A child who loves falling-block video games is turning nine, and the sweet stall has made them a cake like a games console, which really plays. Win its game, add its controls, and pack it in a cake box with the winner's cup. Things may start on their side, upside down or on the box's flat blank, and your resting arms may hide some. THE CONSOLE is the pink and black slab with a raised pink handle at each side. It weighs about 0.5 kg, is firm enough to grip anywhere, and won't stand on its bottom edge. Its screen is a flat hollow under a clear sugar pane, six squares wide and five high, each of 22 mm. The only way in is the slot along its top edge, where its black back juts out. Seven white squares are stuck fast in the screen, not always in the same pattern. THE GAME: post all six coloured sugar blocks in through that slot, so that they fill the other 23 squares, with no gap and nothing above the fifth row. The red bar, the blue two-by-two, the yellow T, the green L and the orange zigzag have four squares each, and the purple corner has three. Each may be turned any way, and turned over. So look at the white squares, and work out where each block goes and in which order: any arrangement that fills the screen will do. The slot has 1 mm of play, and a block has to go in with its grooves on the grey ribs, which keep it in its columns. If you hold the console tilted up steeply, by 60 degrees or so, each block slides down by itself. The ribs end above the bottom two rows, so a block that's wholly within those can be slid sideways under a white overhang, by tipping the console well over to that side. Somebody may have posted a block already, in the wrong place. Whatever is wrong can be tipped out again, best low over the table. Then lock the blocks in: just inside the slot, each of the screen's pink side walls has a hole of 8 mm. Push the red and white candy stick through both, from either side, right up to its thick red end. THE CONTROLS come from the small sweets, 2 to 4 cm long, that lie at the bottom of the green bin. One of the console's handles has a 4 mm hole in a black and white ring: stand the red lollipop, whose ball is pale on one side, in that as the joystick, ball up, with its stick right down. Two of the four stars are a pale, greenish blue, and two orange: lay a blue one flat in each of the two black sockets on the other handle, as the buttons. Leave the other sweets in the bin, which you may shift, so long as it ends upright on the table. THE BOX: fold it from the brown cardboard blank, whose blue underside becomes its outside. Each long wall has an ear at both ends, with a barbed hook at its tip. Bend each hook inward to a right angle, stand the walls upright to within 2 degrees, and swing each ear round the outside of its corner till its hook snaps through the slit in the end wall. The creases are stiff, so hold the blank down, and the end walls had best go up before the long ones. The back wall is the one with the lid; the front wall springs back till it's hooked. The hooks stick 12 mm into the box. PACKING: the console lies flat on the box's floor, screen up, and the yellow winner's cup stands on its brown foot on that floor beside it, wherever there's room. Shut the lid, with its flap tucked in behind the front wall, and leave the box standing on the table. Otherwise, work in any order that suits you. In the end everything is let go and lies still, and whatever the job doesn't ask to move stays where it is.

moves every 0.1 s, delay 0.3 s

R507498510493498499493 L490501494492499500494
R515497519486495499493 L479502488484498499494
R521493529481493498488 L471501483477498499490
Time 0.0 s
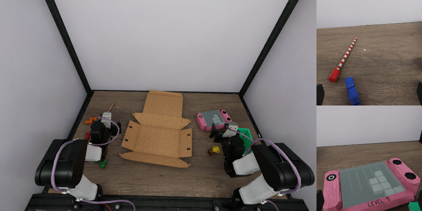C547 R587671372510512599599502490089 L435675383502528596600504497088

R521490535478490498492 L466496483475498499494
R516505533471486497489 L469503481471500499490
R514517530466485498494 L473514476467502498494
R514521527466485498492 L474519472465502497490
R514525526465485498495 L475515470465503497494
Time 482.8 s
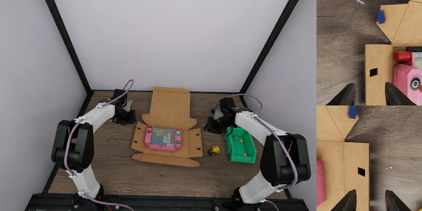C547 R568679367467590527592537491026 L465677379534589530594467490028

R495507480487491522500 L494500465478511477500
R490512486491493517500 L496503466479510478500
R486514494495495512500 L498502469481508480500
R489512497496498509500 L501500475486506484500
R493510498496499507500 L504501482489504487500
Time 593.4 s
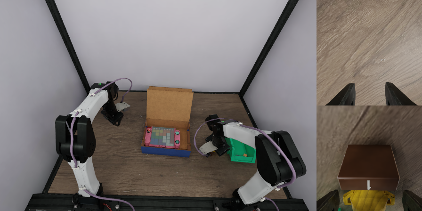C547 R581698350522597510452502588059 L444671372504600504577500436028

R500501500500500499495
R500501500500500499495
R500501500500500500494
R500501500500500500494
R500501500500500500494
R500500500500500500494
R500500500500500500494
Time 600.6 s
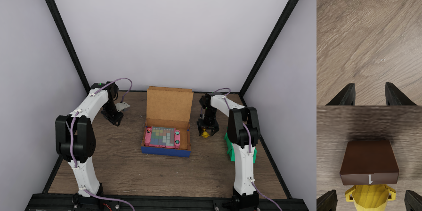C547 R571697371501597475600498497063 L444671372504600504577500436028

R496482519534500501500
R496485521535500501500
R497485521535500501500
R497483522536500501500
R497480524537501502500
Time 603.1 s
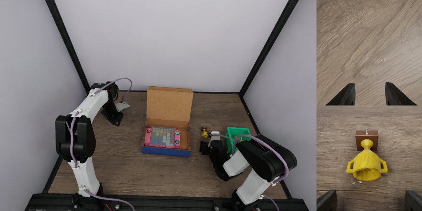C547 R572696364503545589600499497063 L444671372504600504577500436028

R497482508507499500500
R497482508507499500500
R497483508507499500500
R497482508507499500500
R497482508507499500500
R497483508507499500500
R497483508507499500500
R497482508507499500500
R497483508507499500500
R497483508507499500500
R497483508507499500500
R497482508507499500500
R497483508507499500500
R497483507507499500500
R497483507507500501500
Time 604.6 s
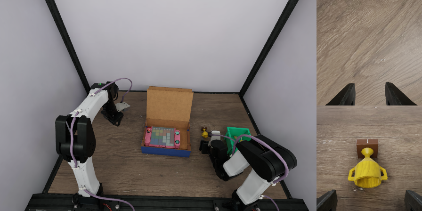C547 R572694365503542591600499497063 L444671372504600504577500436028

R498484507507500501500
R498484507507500501500
R498485507506500501500
R498486507506500501500
R498487506505500501500
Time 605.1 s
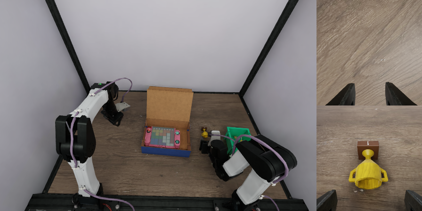C547 R572693365503541591600499497063 L444671372504600504577500436028

R498486506505500501500
R500490513505500501500
R501494519505499501500
R500494519505499501500
R498494522506498501500
R495490523508497501500
R495488523508497502500
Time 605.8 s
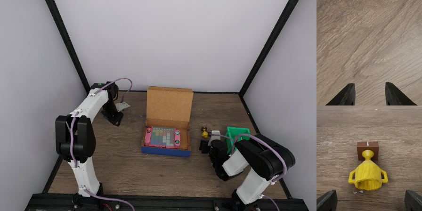C547 R572695366504541591600499497063 L444671372504600504577500436028

R495489522507498502500
R495487521508498502500
R495489520507498502500
R496492519506498501500
R497491518506498501500
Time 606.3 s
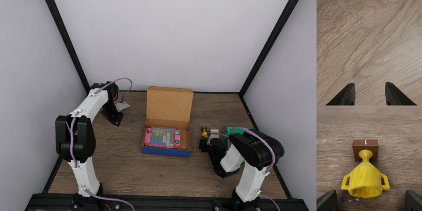C547 R572697369503541591600499497063 L444671372504600504577500436028

R497490518507498501500
R497489516507498501500
R497489514506499501500
R497489512505499501500
R497489511505499501500
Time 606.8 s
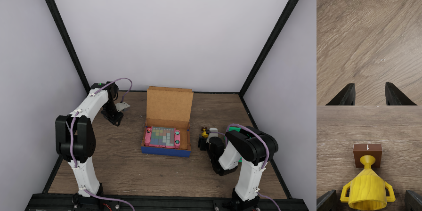C547 R572698372502540591600499498063 L444671372504600504577500436028

R498490510505499501500
R498490510504499501500
R498490510504499501500
R498489510505499501500
R498489510505499501500
R498489510505499501500
R498489510505499501500
R498489510505499501500
R498490510504499501500
R498492507503499500500
R499496504
R499498501
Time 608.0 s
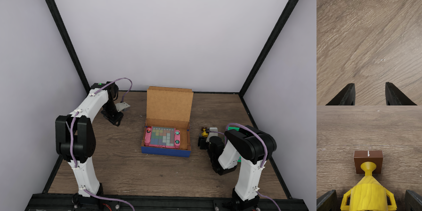C547 R572697374502538592600500498063 L444671372504600504577500436028

R499498501
R499498501
R499498501
R499498501
R499498501
R499498501
R499498501
R499498501
R499498501
R499498501501500501495
R500499500501500501495
R500499500501500501493
R500499500500500500493
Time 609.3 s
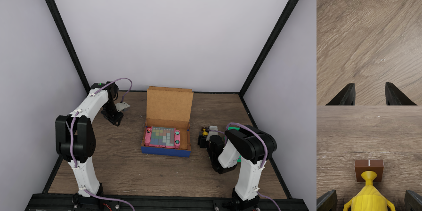C547 R572696375502537593600499498063 L444671372504600504577500436028

R500500500500500500493
R500501499500500500493
R500501499500500500493
R500501499500500500493
R500501499500500500493
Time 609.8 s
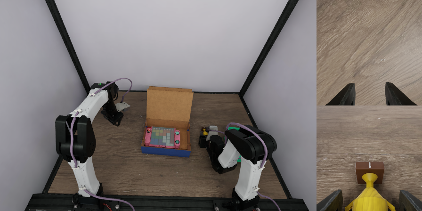C547 R571696376502536593600500498052 L444671372504600504577500436028

R500501499500500500493
R500501499500500500493
R500501499499500500495
R500501499499500500495
R500487501499500500506
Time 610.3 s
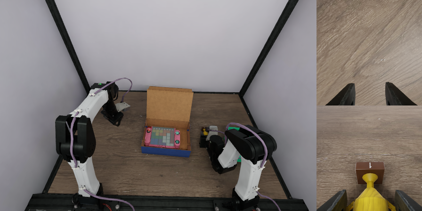C547 R571696376502536593600500498044 L444671372504600504577500436028

R500472503
R494457501496495496500
R489448500492491492500
R486461494485487486500
R485482487477485481500
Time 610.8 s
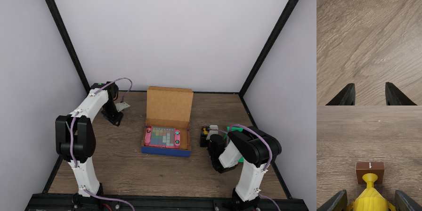C547 R571691376501535594600500499044 L444671372504600504577500436028

R484502481471484478500
R485510477469483476500
R484507475471482477500
R484502475473482477500
R484501475475482478500
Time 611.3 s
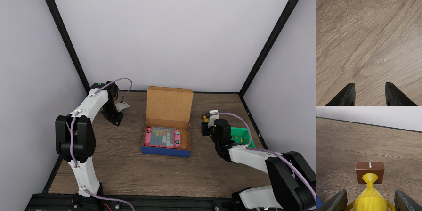C547 R566669379494540591599488512044 L444671372504600504577500436028

R485502475476482478500
R486506474476482478500
R487510474476482478500
R487514475476482478500
R488515474476482478500
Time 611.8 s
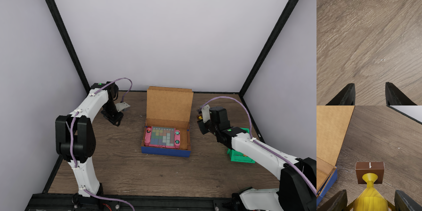C547 R559663376488562578589471536044 L444671372504600504577500436028

R489513474477482478500
R489510475477482478500
R490509474478483478500
R492508474478483478500
R494508473478483478500
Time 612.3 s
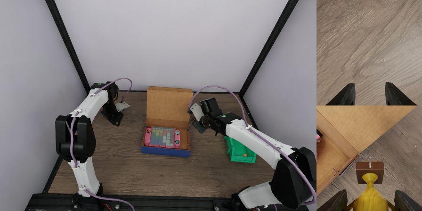C547 R552663373490580560571464560044 L444671372504600504577500436028

R496507473478483477500
R497506474478484476500
R498506473478484476500
R499505472478484475500
R502504471478483475500
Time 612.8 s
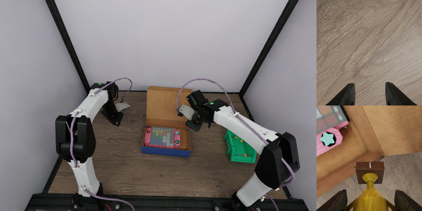C547 R543663370495591541549466581044 L444671372504600504577500436028

R503503471478483475500
R504502471479483475500
R509502473482488479500
R513505475485492482500
R517506478487496485500
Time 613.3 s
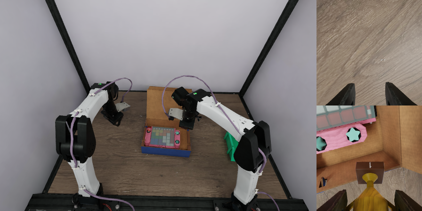C547 R536664368508597523524475594044 L444671372504600504577500436028

R516506482489497487500
R513507485490498489500
R512507486491498489500
R511507486491498490500
R510504486492498491500
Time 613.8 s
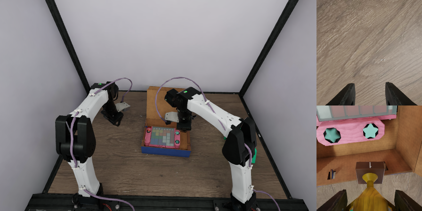C547 R535667365518597514513484598044 L444671372504600504577500436028

R510501486493498492500
R511498486494498492500
R511497487495498493500
R511497487495499493500
R511498487495499493500
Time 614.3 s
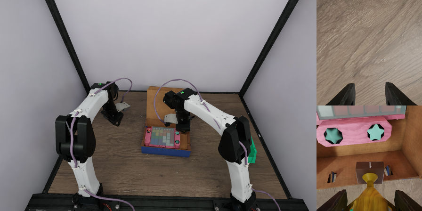C547 R535670365521597510512487599044 L444671372504600504577500436028

R511498487495499493500
R511498487495499493500
R511498487495499493500
R511498487495499493500
R511498487495499493500
R510498487495499494500
R509498490496500495500
R507498493497500496500
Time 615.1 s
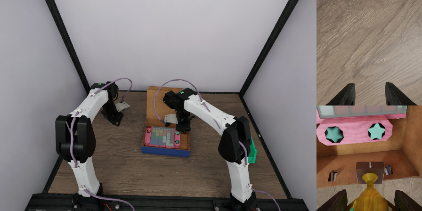C547 R535670364522597509511488599044 L444671372504600504577500436028

R505499495498500497500
R504499496
R503499496
R503499496
R503500496
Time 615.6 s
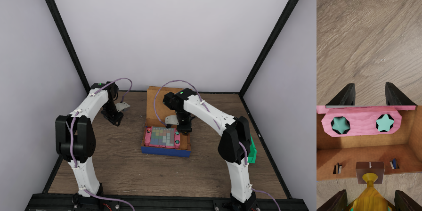C547 R537669362525596507510490599044 L444671372504600504577500436028

R503500497
R503500497
R503500497
R503500497
R503499497
R503500497
R502499498
R501500498
R501499498
R501508502497500500500
R501516505494500500500
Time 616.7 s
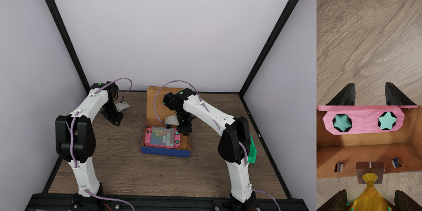C547 R537669362527596506510491599044 L444671372504600504577500436028

R500523506493500500500
R499526504492500500500
R500525502494501501500
R499524502496501502500
R499524502497501502500
R500527500496501501500
R502524499496501500500
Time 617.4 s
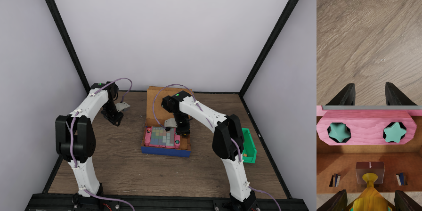C547 R537677363529596500508497600044 L444671372504600504577500436028

R502522498496501501500
R502519498497501501500
R503516498497501501500
R503516498497502501500
R503517497497502501500
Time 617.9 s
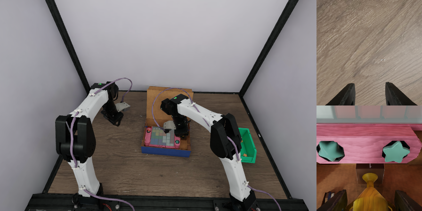C547 R536683364530596499507499600044 L444671372504600504577500436028

R504517497497502501500
R504517496497502501500
R503517497497502501500
R503517497498502501500
R503514497497502501500
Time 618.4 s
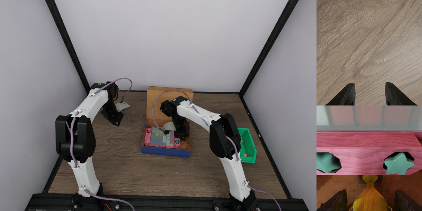C547 R536687364529596499507499600044 L444671372504600504577500436028

R504511496497502501500
R503508497498502501500
R503507497498502501500
R504507496497502501500
R504507496497502501500
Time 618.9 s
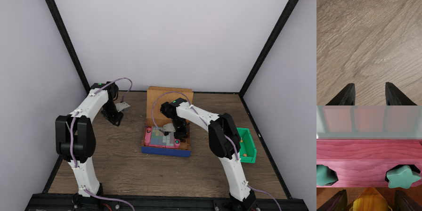C547 R536689364529596499507499600044 L444671372504600504577500436028

R505507496497502501500
R505507496497502501500
R505507496497502501500
R504507495497502501500
R504507495497501501500
R504505496
R502503497
R502502498
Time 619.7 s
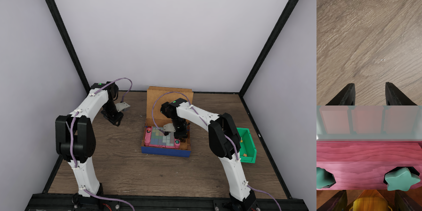C547 R536690364529596499508499600044 L444671372504600504577500436028

R502502498
R502502498
R502502497
R502502498
R502502497
R502502498
R503502498
R502502497
R502502498
R502502497
R502502497
R502502497
R502502497
R502502497
R502501498
R502500499
R502500499
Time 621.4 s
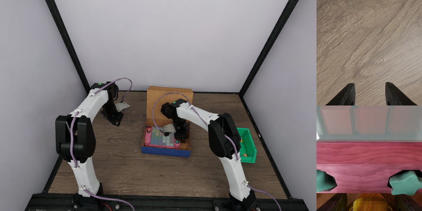C547 R536691364529596498508500600044 L444671372504600504577500436028

hold
R501499499
R501500499499501500514
R501500499499501500508
R501499499499501500505
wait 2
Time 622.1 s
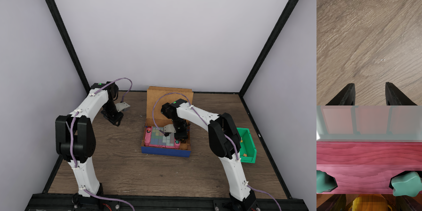C547 R536691364529596497508500600051 L444671372504600504577500436028

hold
hold
R500499499500500500507
R500499499500500500507
R500499499500500500506
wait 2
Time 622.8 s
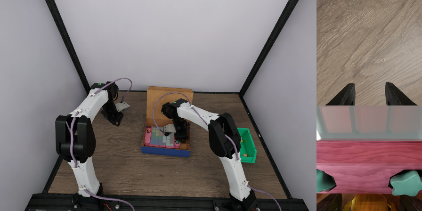C547 R536691364528596497508501600056 L444671372504600504577500436028

hold
R500491499
R500482499
R500473499
R498465502
R498458503504500502500
R500455500506500503500
R501455498506500504500
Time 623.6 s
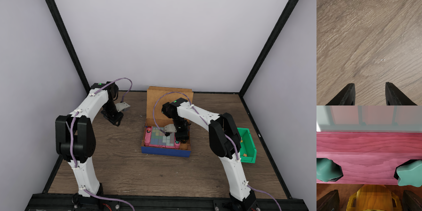C547 R537689363530595495508502600059 L444671372504600504577500436028

R501453499508500505500
R499461501507500505500
R498473502506500503500
R497482502504500502500
R497487503503500502500
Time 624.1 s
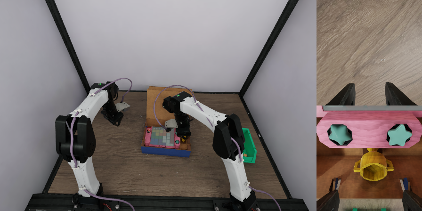C547 R537677362527596498508499600059 L444671372504600504577500436028

R497488503504500502500
R496489504504500502500
R496489504504500502500
R496489504504500502500
R496489504504500502500
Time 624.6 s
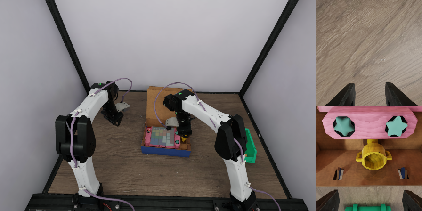C547 R538674362527596499508499600059 L444671372504600504577500436028

R496489504504500502500
R496489504504500502500
R497490503504500502500
R498492502503500501500
R500494501
R500495502
R501496502
R500496502
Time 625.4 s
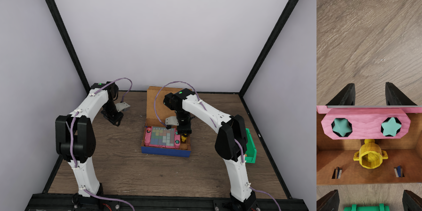C547 R537673363526597501508497600059 L444671372504600504577500436028

R500496501
R500496501
R500496501
R501496502
R501496502
R501496501
R500496501
R500496501
R508495500502508502500
R516494498504515504500
R523493496504521506500
R528495494504526507500
R527498496504528507495
R524502496504528507495
R522504496504528508493 L510492505505506499505
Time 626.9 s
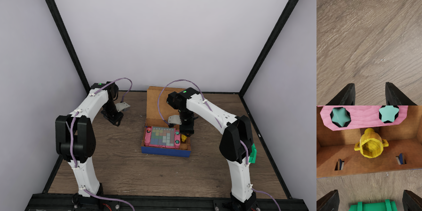C547 R541670361524597501519494598059 L444671372504600504577500436028

R522503496504528508500 L520484509509512498505
R523502497505528508500 L529475514513518497506
R522501497505528508500 L536466519517522496500
R522502497505528508500 L539458523521523494500
R522503497504528509500 L538453525523524493500
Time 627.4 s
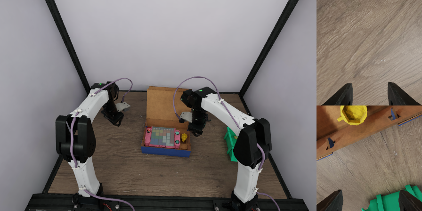C547 R553667359517598500550491586052 L445671372504600505575500434033

R522503497504528509495 L538453524523524493500
R522504498504528508495 L538453524523524493500
R521503498504528508493 L540454523523524493505
R521504498504528508500 L540454523523525493505
R522504498504528508495 L540452523524525493506
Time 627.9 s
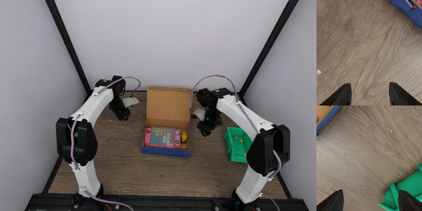C547 R563665356510599501576492565049 L457662378512597520557509418035

R522504498504528509500 L541450523524525492500
R521503498504527508500 L541450523524525492500
R520504499504526508500 L542450522524526492500
R512505500503518506500 L543453522523526493500
R505507502502511505500 L543457522522526493500
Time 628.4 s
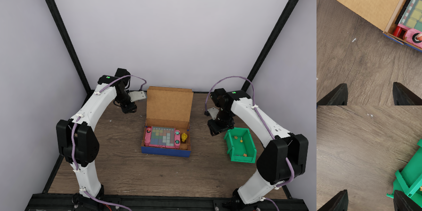C547 R574663354504600504593495536042 L469651384526591533535523409042

R499509503501505504500 L544461523521526494505
R497510504500503503500 L543464522520525494505
R498510503500502502500 L534472516516520495500
R499509504 L532474514515518495500
R499509504 L529476512514517495500
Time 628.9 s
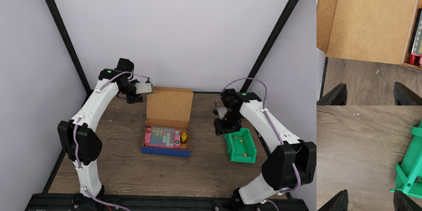C547 R578662352500600507598498520042 L481637391542580543513542410045

R499509503 L530475514514516495500
R499509503 L527478512512514495500
R499509503 L525485510510511496500
R499509503 L522490509508509496500
R499509503 L520494509507507497500
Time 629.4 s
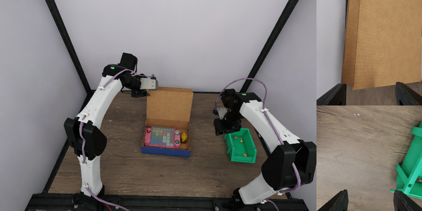C547 R578662352500600507598499519042 L489631395553573544500552415047

R499507503 L519494510507506497500
R499505503 L518494510507505497500
R500503503 L518492510507505496500
R500503501 L518492510507504496500
R500503501 L516492508506504497500
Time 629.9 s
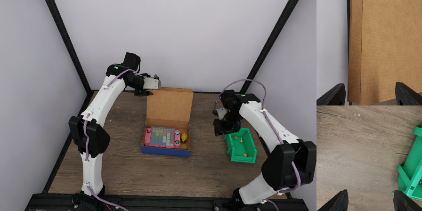C547 R578664353499600507598499519042 L493631397556571543495555416047

R501503500 L514491507506504497500
R501502500 L512491505505503497500
R501502500 L510489505505503497500
R500502500 L510489505505503497500
R500503500 L510489505505503497500
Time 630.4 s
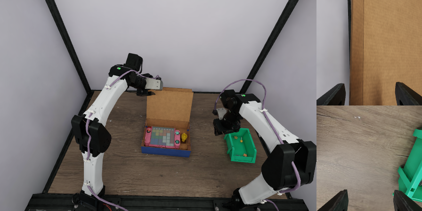C547 R578664353499600508598500518042 L495632399557570543495556417047

R500503500 L510490504505503497500
R500503500 L510491504505503497500
R500502500 L510491504505503497500
R500503500 L510491504505503497500
R500502500 L510491503504503497500
